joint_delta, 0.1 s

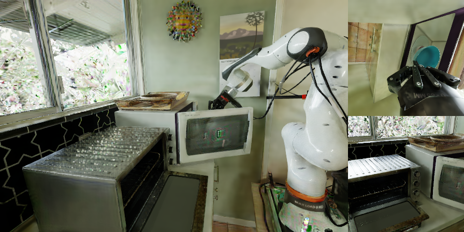R joints 12 -13 -66 -124 36 122 -7, 414 -377 231, 60 28 -75, 70 27 66, 3. Camera 239 661 476, 37 -90 -22, -93 -37 -4

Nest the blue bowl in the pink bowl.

R577622435506655510398497
